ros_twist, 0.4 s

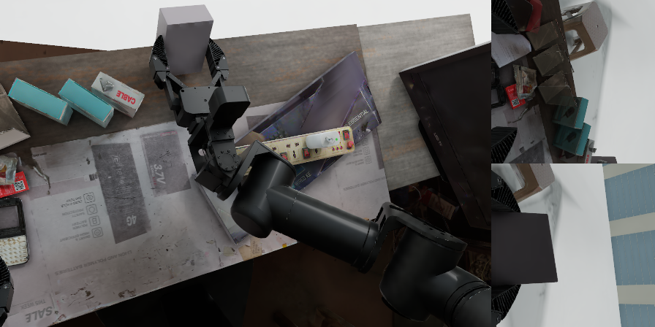R 527 -33 72, 95 -3 -31, -7 -99 -13, 80. L 267 348 152, 79 -19 -58, -25 -97 -2, 105. Camera 332 126 732, -6 -33 -94, -20 -92 33

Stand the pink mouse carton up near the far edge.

right_twist: {linear: {x: -0.044, y: -0.001, z: -0.022}, angular: {x: 0.04, y: 0.01, z: 0.09}}
right_gripper: {position: 0.077}
left_twist: {linear: {x: 0.000, y: 0.000, z: 0.000}, angular: {x: 0.00, y: 0.00, z: 0.00}}
left_gripper: {position: 0.105}
